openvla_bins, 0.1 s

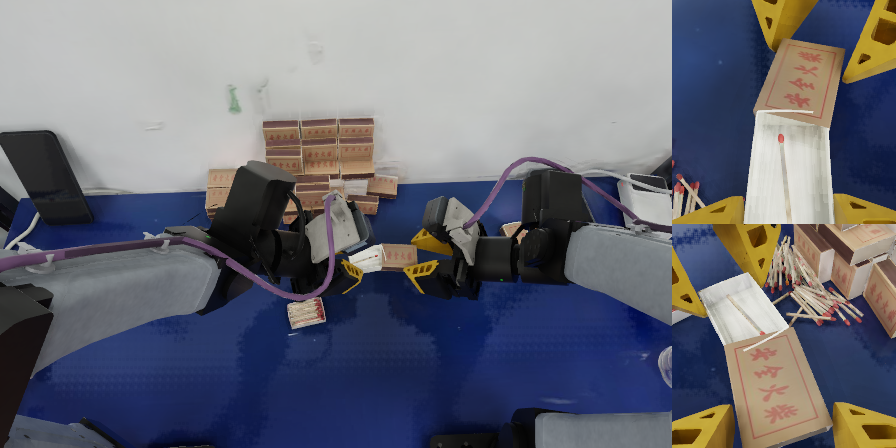R 112 47 591, -82 2 57, 32 -81 49, 39. L 21 51 588, 77 13 62, 25 84 -48, 31. Camera 604, 2 -46 -89

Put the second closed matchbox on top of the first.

128 128 128 128 126 126 90 130 126 129 127 130 131 68
